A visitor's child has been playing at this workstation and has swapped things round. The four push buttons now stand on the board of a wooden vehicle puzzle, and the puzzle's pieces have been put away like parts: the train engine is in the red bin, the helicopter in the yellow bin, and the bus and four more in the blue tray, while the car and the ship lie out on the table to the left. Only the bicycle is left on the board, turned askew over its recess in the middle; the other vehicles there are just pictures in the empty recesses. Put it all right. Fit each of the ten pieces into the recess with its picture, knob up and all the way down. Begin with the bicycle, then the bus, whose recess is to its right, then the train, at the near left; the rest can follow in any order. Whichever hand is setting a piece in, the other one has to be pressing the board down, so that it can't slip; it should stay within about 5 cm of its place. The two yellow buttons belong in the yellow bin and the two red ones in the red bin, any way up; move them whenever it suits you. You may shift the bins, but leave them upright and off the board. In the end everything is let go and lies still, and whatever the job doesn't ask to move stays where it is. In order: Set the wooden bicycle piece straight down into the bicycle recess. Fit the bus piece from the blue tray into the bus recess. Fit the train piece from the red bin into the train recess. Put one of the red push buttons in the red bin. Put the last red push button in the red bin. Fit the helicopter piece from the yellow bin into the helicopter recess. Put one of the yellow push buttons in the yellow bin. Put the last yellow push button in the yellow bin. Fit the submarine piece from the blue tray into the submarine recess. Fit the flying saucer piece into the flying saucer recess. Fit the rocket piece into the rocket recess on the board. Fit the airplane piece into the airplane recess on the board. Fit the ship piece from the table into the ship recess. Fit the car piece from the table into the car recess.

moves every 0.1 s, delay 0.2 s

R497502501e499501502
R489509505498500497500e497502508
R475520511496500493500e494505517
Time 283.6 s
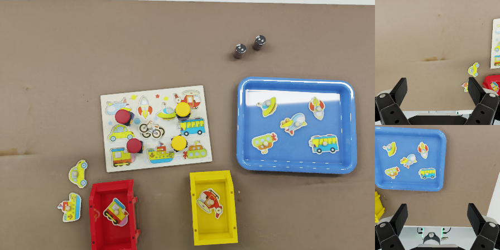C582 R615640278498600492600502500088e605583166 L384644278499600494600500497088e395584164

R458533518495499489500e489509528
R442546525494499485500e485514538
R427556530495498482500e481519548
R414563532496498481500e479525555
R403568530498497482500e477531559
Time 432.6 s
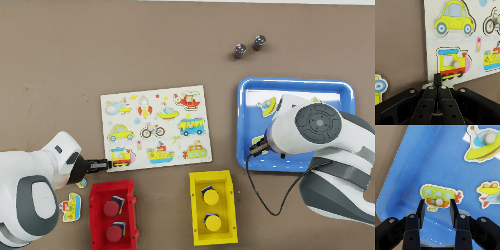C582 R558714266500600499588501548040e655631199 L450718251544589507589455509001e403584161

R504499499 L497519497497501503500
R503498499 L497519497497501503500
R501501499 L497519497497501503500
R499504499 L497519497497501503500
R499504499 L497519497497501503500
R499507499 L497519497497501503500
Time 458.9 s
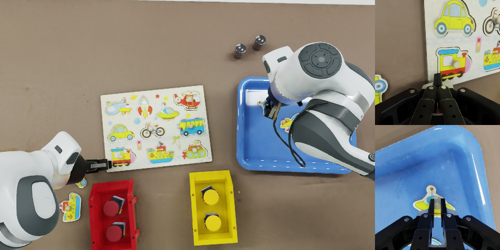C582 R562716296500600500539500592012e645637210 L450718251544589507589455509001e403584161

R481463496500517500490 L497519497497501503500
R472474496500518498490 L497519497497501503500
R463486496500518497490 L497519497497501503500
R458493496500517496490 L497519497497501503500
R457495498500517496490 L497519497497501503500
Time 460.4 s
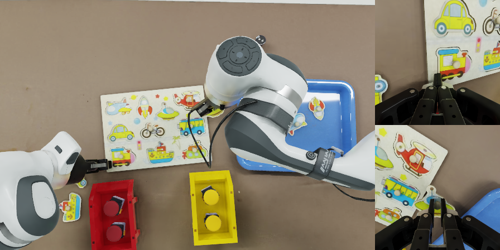C582 R519706291498600498584503555012e616635220 L450718251544589507589455509001e403584161

R460491502502519497490 L497519497497501503500
R459490502502519498490 L497519497497501503500
R459490503502518498490 L497519497497501503500
R460493503502518498490 L497519497497501503500
R463496504501517498490 L497519497497501503500
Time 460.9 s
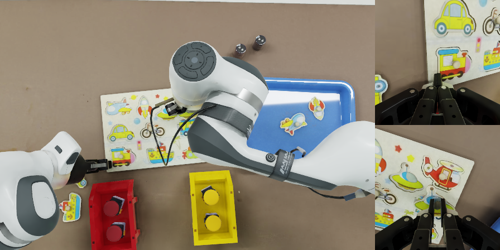C582 R502707289498600498593502535012e601636221 L450718251544589507589455509001e403584161

R472496505501513499490 L497519497497501503500
R481502506501509500490 L497519497497501503500
R489506506501506501490 L497519497497501503500
R493510505501504501490 L497519497497501503500
R494510505501503502490 L497519497497501503500
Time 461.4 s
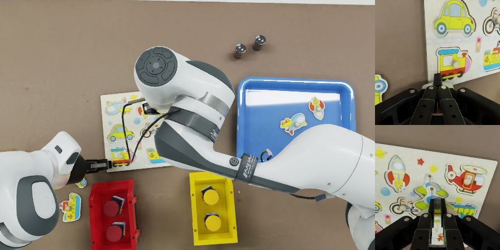C582 R492709288501600499597499523012e589638220 L450718251544589507589455509001e403584161

R493506506501503502490 L497519497497501503500
R493501507502502502490 L497519497497501503500
R493497508503502502490 L497519497497501503500
R493494508503502502490 L497519497497501503500
R494494508503502502490 L497519497497501503500
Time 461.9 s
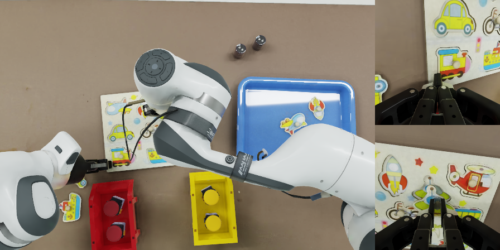C582 R492713287501600497598499522012e588640221 L450718251544589507589455509001e403584161

R494494508503502502490 L497519497497501503500
R495494508503502502490 L497519497497501503500
R496497507503502501490 L497519497497501503500
R498501505 L497519497497501503500
R500503503 L497519497497501503500
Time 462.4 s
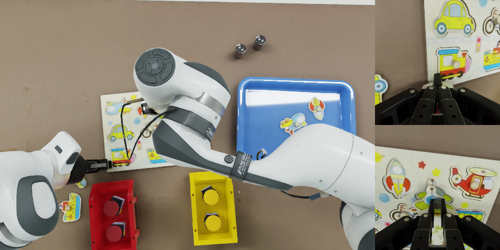C582 R491713289499600498598501521012e588640221 L450718251544589507589455509001e403584161

R501505502 L497519497497501503500
R501506501 L497519497497501503500
R501505501 L497519497497501503500
R501503500 L497519497497501503500
L497519497497501503500
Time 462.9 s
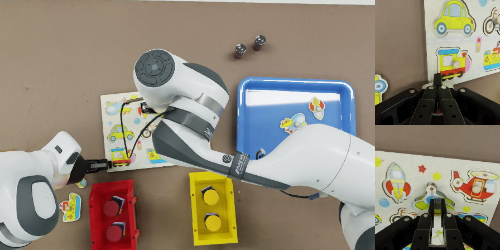C582 R490715290500600499598500520012e587641221 L450718251544589507589455509001e403584161

L497519497497501503500
L497519497497501503500
L497519497497501503500
L497519497497501503500
L497519497497501503500
L497519497497501503500
L497519497497501503500
L497519497497501503500
L497519497497501503500
R502500501 L497519497497501503500
R502499502 L497519497497501503500
R503499502 L497519497497501503500
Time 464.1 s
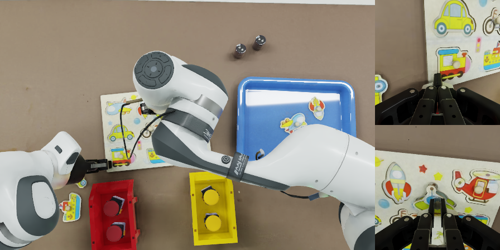C582 R490715289500600499598500520012e587641221 L450718251544589507589455509001e403584161

R502499501 L497519497497501503500
R502499501 L497519497497501503500
L497519497497501503500
L497519497497501503500
L497519497497501503500
L497519497497501503500
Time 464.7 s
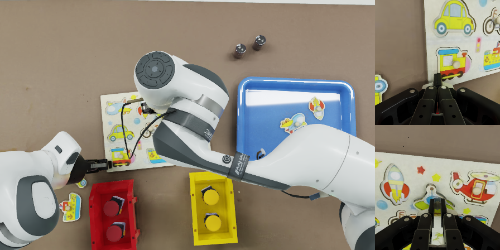C582 R490715290500600500598500520012e588641221 L450718251544589507589455509001e403584161

L497519497497501503500
R500501500500499500490 L497519497497501503500
R499503500500498500490 L497519497497501503500
R499505501500497500490 L497519497497501503500
R499506501499496500490 L497519497497501503500
R499506501499497500490 L497519497497501503500
R499506502499497501490 L497519497497501503500
R499505501 L497519497497501503500
R499505501 L497519497497501503500
R499505501 L497519497497501503500
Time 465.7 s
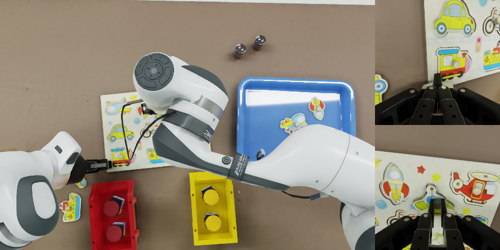C582 R491716290500600500598500521012e588641221 L450718251544589507589455509001e403584161

R499505501 L497519497497501503500
R499505501 L497519497497501503500
R498504501 L497519497497501503500
R498503500 L497519497497501503500
R498502500 L497519497497501503500
L497519497497501503500
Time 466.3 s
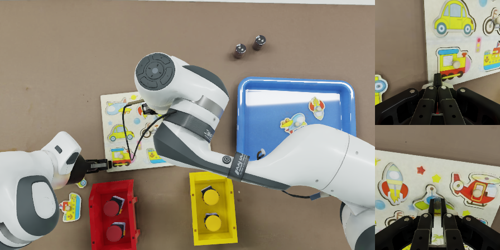C582 R491717290500600500597500523012e588641221 L450718251544589507589455509001e403584161

R499499501 L497519497497501503500
R499498501 L497519497497501503500
R499498501 L497519497497501503500
R499498501 L497519497497501503500
R499498501 L497519497497501503500
L497519497497501503500
L497519497497501503500
L497519497497501503500
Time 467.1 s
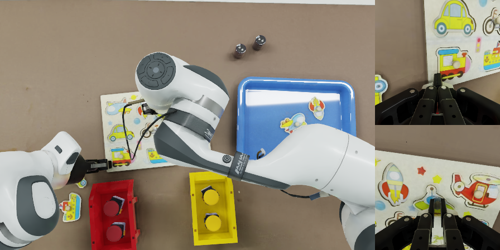C582 R490717290499600500597501523012e588641221 L450718251544589507589455509001e403584161

L497519497497501503500
L497519497497501503500
R499502499 L497519497497501503500
R500503499 L497519497497501503500
R499503499 L497519497497501503500
R499504500 L497519497497501503500
R499505500 L497519497497501503500
R499506500 L497519497497501503500
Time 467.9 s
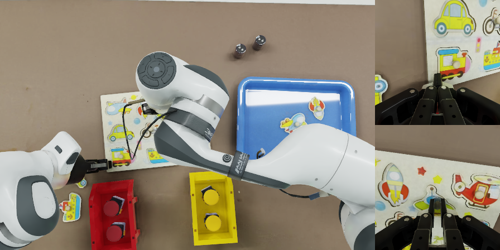C582 R490718290499600499597501523012e588642221 L450718251544589507589455509001e403584161

R499505501 L497519497497501503500
R499505501 L497519497497501503500
R499504501 L497519497497501503500
R499504501 L497519497497501503500
R499504501 L497519497497501503500
R499504501 L497519497497501503500
R499504501 L497519497497501503500
R500504501 L497519497497501503500
R500504501 L497519497497501503500
R500504501 L497519497497501503500
R500504501 L497519497497501503500
R500503500500499499516 L497519497497501503500
R500501500500499499516 L497519497497501503500
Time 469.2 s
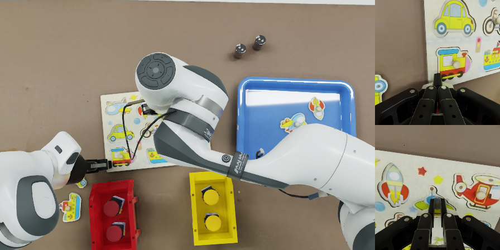C582 R490718290499600499597501523012e588642221 L450718251544589507589455509001e403584161

R500500500500500499516 L497519497497501503500
R501497501500500499507 L497519497497501503500
R502483501 L497519497497501503500
R503471501 L497519497497501503500
R508458500 L497519497497501503500
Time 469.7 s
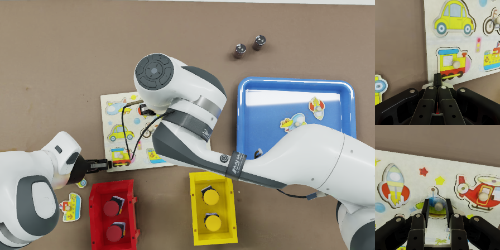C582 R489719290499600499597501524028e587642221 L450718251544589507589455509001e403584161

R513447499499500498500 L497519497497501503500
R528453499499499497500 L497519497497501503500
R540463497498499497500 L497519497497501503500
R550476495497499498500 L497519497497501503500
R555485491496499498500 L497519497497501503500
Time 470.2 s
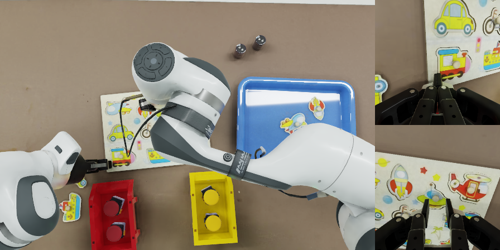C582 R493708292501600500597500524028e589639221 L450718251544589507589455509001e403584161

R558490487496499498500 L497519497497501503500
R558491484496499497500 L497519497497501503500
R557490482497499497500 L497519497497501503500
R556489481497498497500 L497519497497501503500
R556489481497498497505 L497519497497501503500
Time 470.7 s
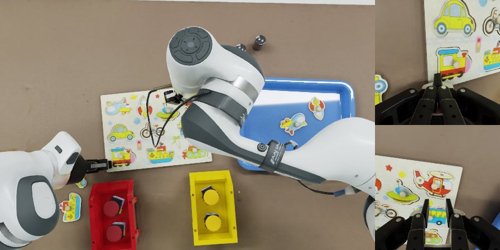C582 R508707295501600497597500524028e600637221 L450718251544589507589455509001e403584161

R557490481497498497505 L497519497497501503500
R557491481497499497505 L497519497497501503500
R557492481497499496500 L497519497497501503500
R556492480497499496500 L497519497497501503500
R556492480497499496500 L497519497497501503500
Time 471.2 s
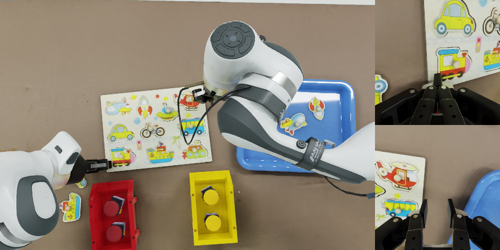C582 R528706295502600495597499524033e615634219 L450718251544589507589455509001e403584161

R556492479497499496500 L497519497497501503500
R556492479497499496500 L497519497497501503500
R556492478496499496500 L497519497497501503500
R556493478496499496500 L497519497497501503500
R556493478496499496500 L497519497497501503500
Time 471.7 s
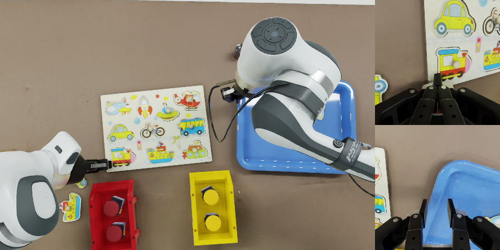C582 R545706296504600494597498525033e627631216 L450718251544589507589455509001e403584161

R555493478496499496500 L497519497497501503500
R555493478496499496500 L497519497497501503500
R554493478496499496500 L497519497497501503500
R554494478496499496505 L497519497497501503500
R554494477496499495505 L497519497497501503500
